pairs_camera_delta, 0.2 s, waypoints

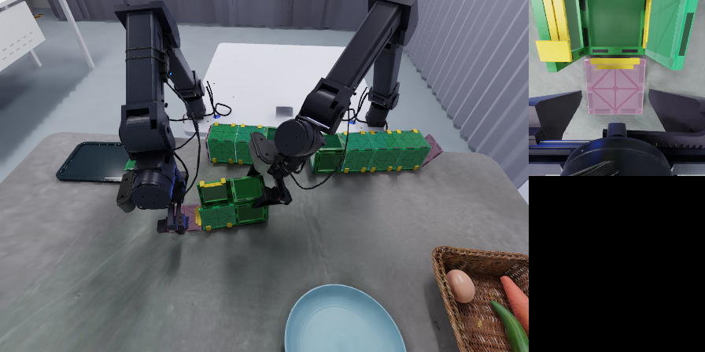R -195 94 645, 0 69 72, 20 71 -67, 87. L -26 32 633, -67 60 44, 19 72 -67, 81. Camera 560, 1 -69 -73

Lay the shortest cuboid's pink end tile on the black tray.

R: position x=+0 y=+6 z=+6 rotation rx=+0.4 ry=-0.2 rz=+0.3 grip=+1 | L: position x=+0 y=+0 z=+0 grip=-32
